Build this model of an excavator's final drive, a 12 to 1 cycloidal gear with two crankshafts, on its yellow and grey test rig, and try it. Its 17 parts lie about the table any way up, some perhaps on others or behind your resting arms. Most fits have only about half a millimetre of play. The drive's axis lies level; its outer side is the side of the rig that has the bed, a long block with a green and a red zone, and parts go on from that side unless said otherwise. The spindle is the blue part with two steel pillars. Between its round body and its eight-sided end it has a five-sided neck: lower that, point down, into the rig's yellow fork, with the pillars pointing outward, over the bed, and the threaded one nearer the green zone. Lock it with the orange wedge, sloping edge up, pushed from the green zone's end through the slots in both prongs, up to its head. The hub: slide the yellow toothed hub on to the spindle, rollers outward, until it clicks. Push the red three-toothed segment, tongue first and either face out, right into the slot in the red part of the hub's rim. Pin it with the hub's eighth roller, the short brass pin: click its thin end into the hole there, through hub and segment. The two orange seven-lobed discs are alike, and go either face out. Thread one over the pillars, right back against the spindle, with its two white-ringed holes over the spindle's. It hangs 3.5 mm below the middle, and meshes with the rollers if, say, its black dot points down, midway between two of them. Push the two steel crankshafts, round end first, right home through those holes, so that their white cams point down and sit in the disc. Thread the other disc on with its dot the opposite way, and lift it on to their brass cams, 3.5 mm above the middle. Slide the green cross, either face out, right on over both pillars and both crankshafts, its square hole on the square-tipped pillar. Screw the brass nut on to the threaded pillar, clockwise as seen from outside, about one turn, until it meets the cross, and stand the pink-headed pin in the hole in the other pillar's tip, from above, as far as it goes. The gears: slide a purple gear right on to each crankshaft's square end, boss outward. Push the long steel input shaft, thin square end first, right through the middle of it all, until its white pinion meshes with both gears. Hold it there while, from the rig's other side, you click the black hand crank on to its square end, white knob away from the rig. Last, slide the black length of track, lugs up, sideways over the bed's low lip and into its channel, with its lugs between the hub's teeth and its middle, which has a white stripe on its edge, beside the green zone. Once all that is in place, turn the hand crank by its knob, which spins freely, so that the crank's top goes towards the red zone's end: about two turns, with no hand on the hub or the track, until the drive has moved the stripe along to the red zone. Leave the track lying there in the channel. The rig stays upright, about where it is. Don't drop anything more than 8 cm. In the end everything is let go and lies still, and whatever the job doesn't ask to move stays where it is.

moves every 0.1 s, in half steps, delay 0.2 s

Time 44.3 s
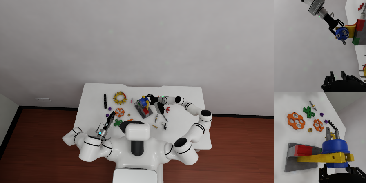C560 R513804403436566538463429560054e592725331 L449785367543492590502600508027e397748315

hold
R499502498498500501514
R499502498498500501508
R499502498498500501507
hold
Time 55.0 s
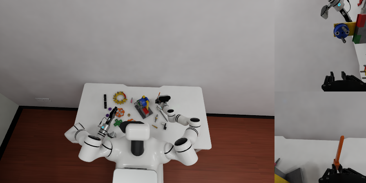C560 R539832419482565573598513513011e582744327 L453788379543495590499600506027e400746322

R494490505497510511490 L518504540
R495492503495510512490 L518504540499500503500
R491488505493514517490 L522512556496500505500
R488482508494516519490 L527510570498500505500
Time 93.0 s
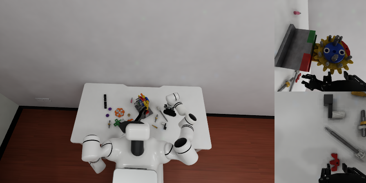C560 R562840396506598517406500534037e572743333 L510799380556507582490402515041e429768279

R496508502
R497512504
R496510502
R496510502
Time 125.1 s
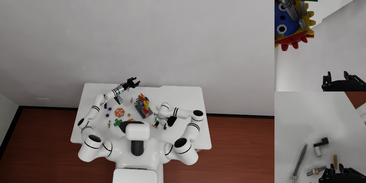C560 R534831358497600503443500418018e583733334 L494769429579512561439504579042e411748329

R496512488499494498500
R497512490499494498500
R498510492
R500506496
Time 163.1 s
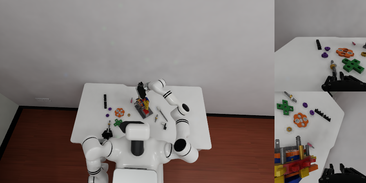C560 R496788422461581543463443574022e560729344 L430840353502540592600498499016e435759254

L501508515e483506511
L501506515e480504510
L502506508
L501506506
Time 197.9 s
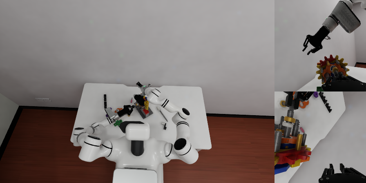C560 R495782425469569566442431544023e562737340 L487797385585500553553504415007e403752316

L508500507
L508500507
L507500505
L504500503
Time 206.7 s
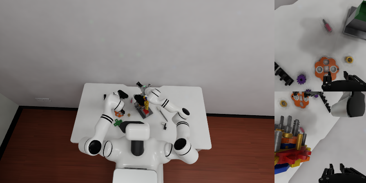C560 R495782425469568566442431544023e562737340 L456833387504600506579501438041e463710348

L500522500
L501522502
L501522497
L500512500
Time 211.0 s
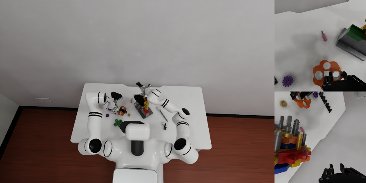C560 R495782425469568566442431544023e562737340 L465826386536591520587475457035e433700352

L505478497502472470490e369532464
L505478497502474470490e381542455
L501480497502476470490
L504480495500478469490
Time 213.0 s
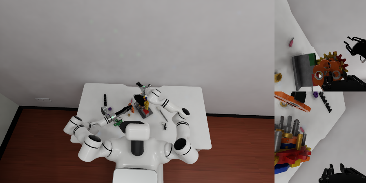C560 R495782425469568566442431544023e562737340 L482798385582510557513401498035e399739328

L518496500499498489490
L513496504
L515496503499498494490
L513498504
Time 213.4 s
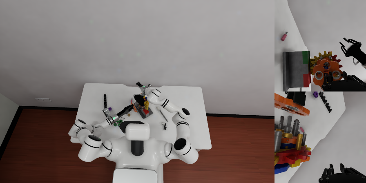C560 R495782425469568566442431544023e562737340 L485796385581501559502400499035e402745325

L509500500
hold
hold
hold
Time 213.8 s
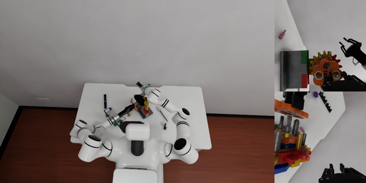C560 R495782425469568566442431544023e562737340 L486796385581500559500400500035e404746326

L508500503
L513500507499502498490
L519498511
L522498511
L518498509
L513500507
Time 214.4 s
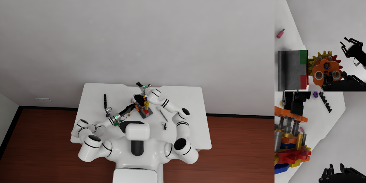C560 R495782425469568566442431544023e562737340 L489795387581499558499400500035e406747327

L513500507
L513500509
L509498504
L508498503
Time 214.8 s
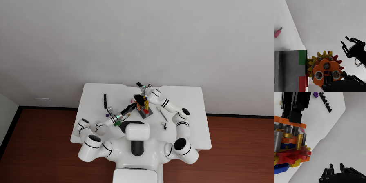C560 R495782425469568566442431544023e562737340 L492795389581499558499400500035e407747328

L509498504
L507498505
L504500500
hold
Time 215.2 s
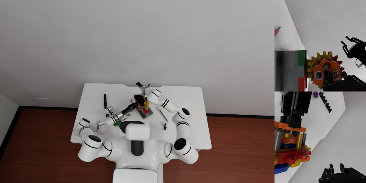C560 R495782425469568566442431544023e562737340 L493795390581499558499400500035e408747328

hold
L504500503
L506500504
L506500504
L506500504
L507500505
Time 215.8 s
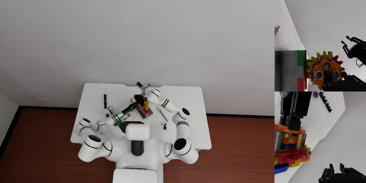C560 R495782425469568566442431544023e562737340 L494795390581499558499400500035e409747329

L509500504
L505500502
hold
hold
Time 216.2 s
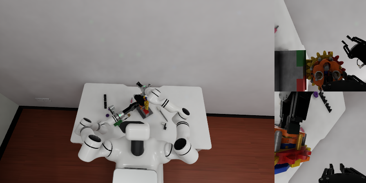C560 R495782425469568566442431544023e562737340 L495795391581499558499400500035e410747329

hold
L504500503
L506500504
L506500504
L506500504
L505500502
hold
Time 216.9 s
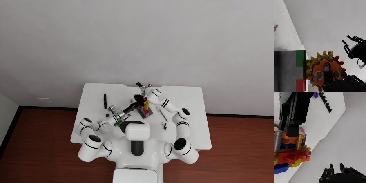C560 R495782425469568566442431544023e562737340 L496795392581499558499400500035e410747329

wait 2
L503500501500500500514
L503500501500500500513
L503500501500500500511
hold
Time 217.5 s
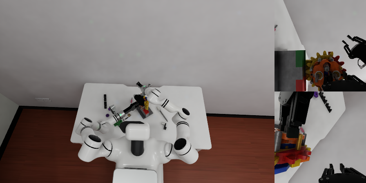C560 R495782425469568566442431544023e562737340 L497795392581499558499400500045e411748329

hold
hold
hold
hold
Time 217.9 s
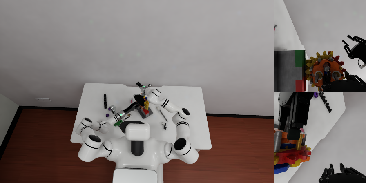C560 R495782425469568566442431544023e562737340 L497795392581499558499400500046e411748329

hold
L497500499
L496500497
L493500495
L489500492
L488502490
L488502490
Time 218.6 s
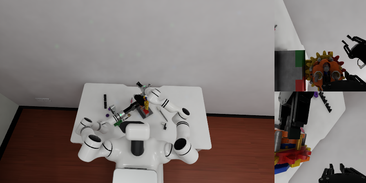C560 R495782425469568566442431544023e562737340 L496795391581499559499400500046e410747329

L493502495
L496502497
L496502497
L498502496
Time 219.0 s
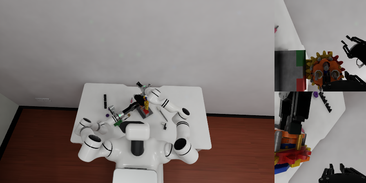C560 R495782425469568566442431544023e562737340 L495795391581499559499400500046e409747329

L498502496
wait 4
L489500492
L479500486
L478502487
L487500493
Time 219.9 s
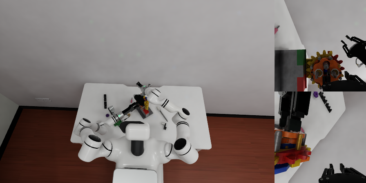C560 R495782425469568566442431544023e562737340 L493795389581499558499400500046e408747328

L490500494
L489500492
L487500491
L488500490
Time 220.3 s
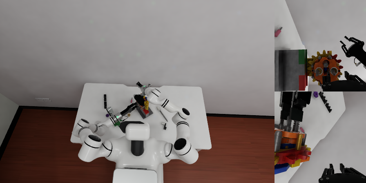C560 R495782425469568566442431544023e562737340 L490795387581499558499400500046e406747327

L487500493
L490500494
L494500496
hold
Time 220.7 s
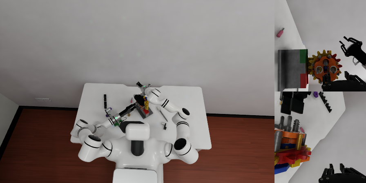C560 R495782425469568566442431544023e562737340 L488795385581499558499400500046e404746326

hold
hold
L489514492491500513486
L476528483482500527486
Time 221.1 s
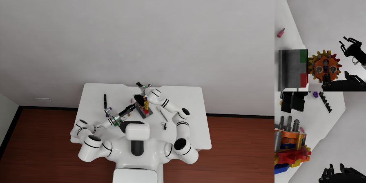C560 R495782425469568566442431544023e562737340 L488795385581499558499400500046e402744326

L468532485478500531491
L468532485478500531500
L469530482478500531500
L469530482479500533500
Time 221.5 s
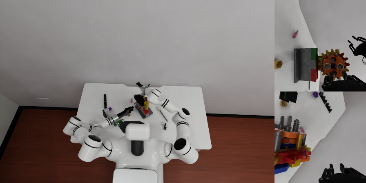C560 R495782425469568566442431544023e562737340 L483802381579524557520403514033e395733328

L469528484478500531500
L469528484478500531500
L471528483478500531500e490450507
L473528482475498531500e506448520
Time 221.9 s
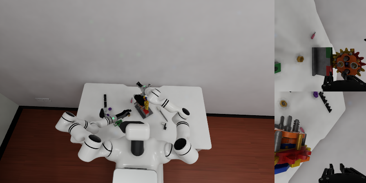C560 R495782425469568566442431544023e562737340 L476809376570551550543414528033e391721331

L472528481475498531500
L472528481477500530500
L474526484478500531500
L476526483478502531500
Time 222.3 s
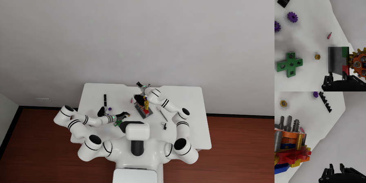C560 R495782425469568566442431544023e562737340 L469816372555574540560432542033e397709337

L482524482480502531500
L478526480480502531500
L480528479478504531500
L479528481478504531500
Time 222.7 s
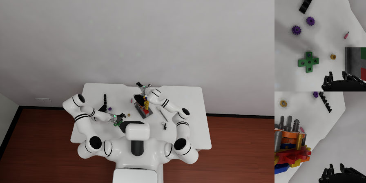C560 R495782425469568566442431544023e562737340 L462822367535590526573456552033e415698348

L482526482481504528500
L485522483483504524500
L488518486485502519500
L496510493492502511500
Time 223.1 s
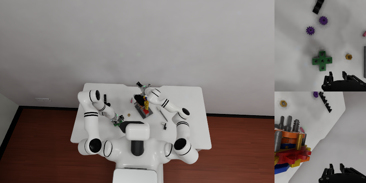C560 R495782425469568566442431544023e562737340 L457828364516598512580480556033e434693352

L496508493494502510500
L493510490492502511500
L494510492494502510500
L494510492494500510500
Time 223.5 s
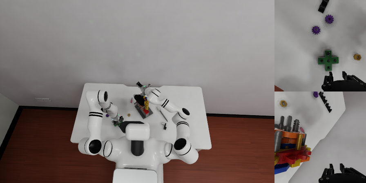C560 R495782425469568566442431544023e562737340 L455830362509599507582489556033e443694352

L494510492492502511500e513510500
L495510494492502511500e507512501
L496506497496508506500
L500502496
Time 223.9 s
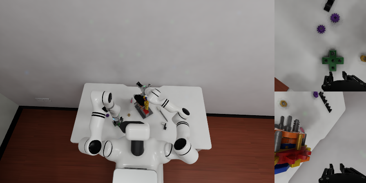C560 R495782425469568566442431544023e562737340 L453832361500600501582499557033e448695351

L503502496
L504502498
hold
hold
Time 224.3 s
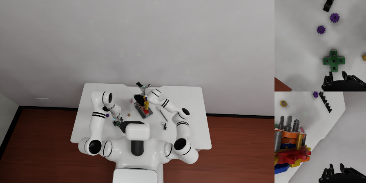C560 R495782425469568566442431544023e562737340 L453832360500600501583500556033e448697352

L502518499
L502532499
L500524496
L499520498
L498522501
L496522497
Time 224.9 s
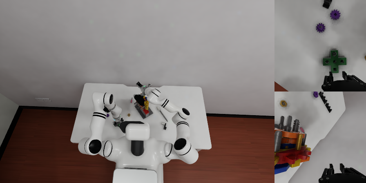C560 R495782425469568566442431544023e562737340 L453837360500600501583500556033e449700352

L499514498
L500512500
L497514499
L496510497
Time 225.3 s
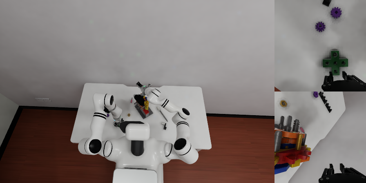C560 R495782425469568566442431544023e562737340 L454840361500600501583500556033e449704352

L497510499
L498514501
L499510498
L498504496498502501491
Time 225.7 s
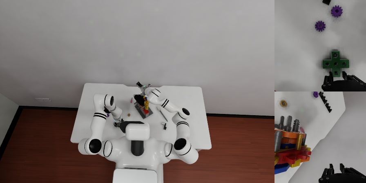C560 R495782425469568566442431544023e562737340 L453842361500600501582499557033e449706352

L497502499500502500491
L499502498499500498471
L499502498500500500475
L499500498500500500477
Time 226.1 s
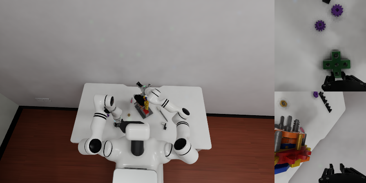C560 R495782425469568566442431544023e562737340 L453843360500600501583499556024e449707352

L499500498500500500478
L499500498500500500478
hold
hold
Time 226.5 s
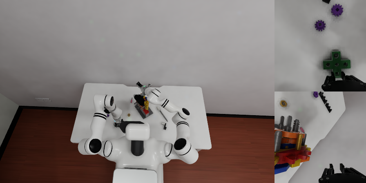C560 R495782425469568566442431544023e562737340 L453843360500600501583499556023e448706352

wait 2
L500490500
L500478500
L501458506
L504444507
L504462507
L504486507
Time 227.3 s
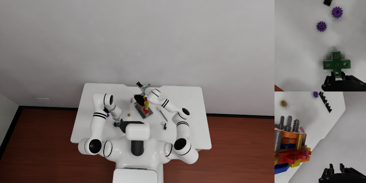C560 R495782425469568566442431544023e562737340 L453836359500600500583500556023e448702352

L504498503
L504498503
L504498503
L505498504
L505498504
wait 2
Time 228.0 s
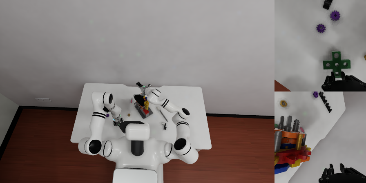C560 R495782425469568566442431544023e562737340 L453835360500600501583500556023e448698352

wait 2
L512490505509500487490
L524480512516500474490
L524474512519500468490
L528474515521500467490
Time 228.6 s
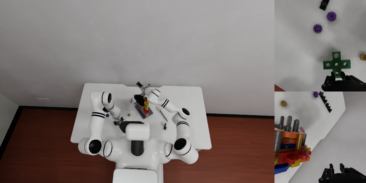C560 R495782425469568566442431544023e562737340 L456833362509599507583489555023e443697352

L526474511519500468490
L526474511519500468490
L522476513519498468490
L524476512519498468490
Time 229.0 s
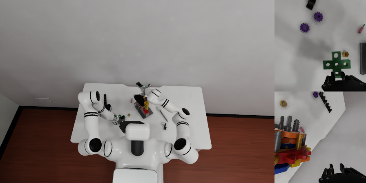C560 R495782425469568566442431544023e562737340 L463827365533592521577461550023e426698351

L523474511519500468490
L523476511519500468490
L522476511519500468490e443552471
L523476511519500468490e459554472
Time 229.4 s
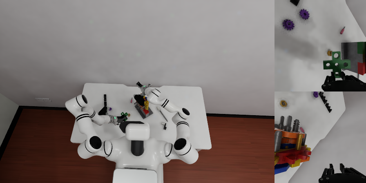C560 R495782425469568566442431544023e562737340 L469821368554578533565437542024e409706346

L528476506522502469490
L528478506521500467490
L529476508519500468490
L530476507519502468490
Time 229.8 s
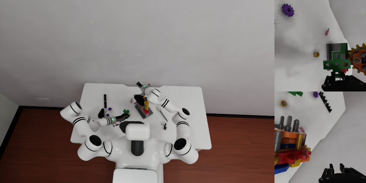C560 R495782425469568566442431544023e562737340 L474815372570557544548418531024e401717340

L532474506521502467490
L531476504521502467490
L532474506519502468490
L534474505520502469490
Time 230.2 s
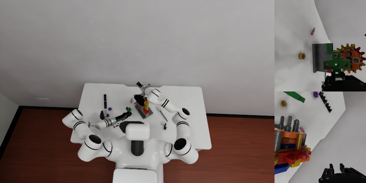C560 R495782425469568566442431544023e562737340 L480810375580532551527405517023e401732334

L534474505521500467490
L534476505519500468490
L530486501512502480490
L522494500505502493490
